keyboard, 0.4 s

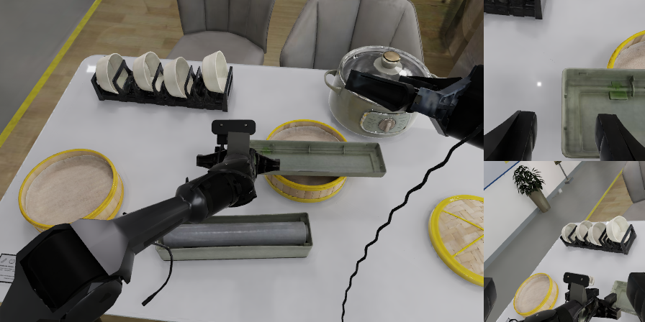R 160 263 296, -66 21 72, 71 50 50, 89. L -5 597 448, 3 66 75, 100 1 -5, 38. Camera 734, 0 81 59, 100 0 0

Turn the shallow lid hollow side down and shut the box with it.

L> d4 f12 w16 e1 l1 x1
